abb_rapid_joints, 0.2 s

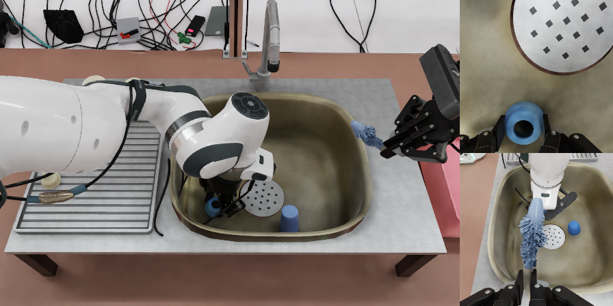R joints 21 -23 -2 -143 41 124 -93, 389 -268 317, -1 57 -82, 100 1 0, 12. L joints -42 41 -11 -94 13 122 -10, 411 50 35, -7 19 -98, -76 -65 -8, 48. Camera -1 7 873, 56 1 -83, 2 -100 0
T_ROB_R: MoveAbsJ [20.6,-23.5,-1.7,-143.5,40.7,124.0,-93.5], vmax, fine, tool0;
T_ROB_R: g_MoveTo 12.4;
T_ROB_L: MoveAbsJ [-42.2,41.4,-11.1,-94.0,13.3,121.9,-10.0], vmax, fine, tool0;
T_ROB_L: g_MoveTo 47.7;

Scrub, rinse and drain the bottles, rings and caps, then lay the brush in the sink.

T_ROB_R: g_MoveTo 0.0;
T_ROB_L: MoveAbsJ [-41.6,38.6,-12.1,-94.4,11.5,120.8,-10.9], vmax, fine, tool0;
T_ROB_L: g_MoveTo 7.9;
